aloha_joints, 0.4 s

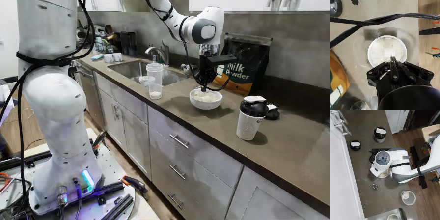R joints 6 16 -10 -110 4 127 -80, 611 -37 104, 0 0 -100, -97 25 0, 3. Camera -23 -494 432, 55 66 -51, 77 -64 0
[0.109, 0.281, -0.181, -1.928, 0.072, 2.217, -1.402, 0.04]

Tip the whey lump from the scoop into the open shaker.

[0.109, 0.289, -0.180, -1.913, 0.073, 2.211, -1.402, 0.00]
